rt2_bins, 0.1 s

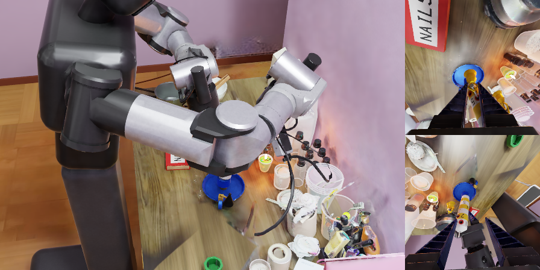R 341 -70 222, -31 21 -93, -86 -48 18, 68. L 295 32 96, 20 -11 -97, 95 26 16, 26. Camera 104 -983 1110, 11 73 -67, 99 -14 0

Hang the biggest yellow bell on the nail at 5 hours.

0 129 131 128 129 129 126 87 128 128 128 128 128 128 255
